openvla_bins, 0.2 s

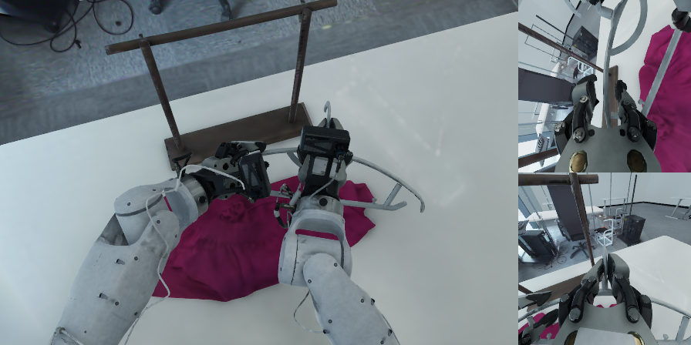R 119 -85 748, 14 -91 39, 99 14 -4, 6. L -1 -34 806, 71 -45 54, 28 89 37, 31. Camera 918, 0 -39 -92

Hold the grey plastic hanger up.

128 128 128 128 128 128 0 128 128 128 128 128 128 0
